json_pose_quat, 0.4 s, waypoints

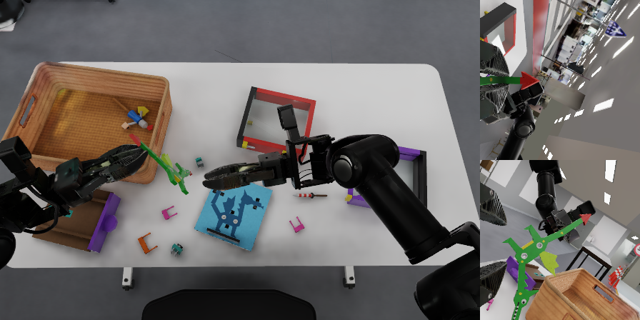R 388 57 178, -18 98 -10, 56 2 -83, 48. L 418 180 242, 42 -90 9, -82 -34 47, 9. Camera 146 -6 872, 39 -1 -92, 2 -100 2
{"right": {"position": [0.388, 0.057, 0.178], "rotation": [0.658, -0.686, -0.279, -0.136], "gripper": 0.048}, "left": {"position": [0.418, 0.180, 0.242], "rotation": [0.534, 0.641, -0.213, 0.509], "gripper": 0.009}}

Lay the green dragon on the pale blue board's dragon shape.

{"right": {"position": [0.388, 0.057, 0.179]}, "left": {"position": [0.418, 0.175, 0.225], "rotation": [0.543, 0.638, -0.186, 0.513], "gripper": 0.000}}
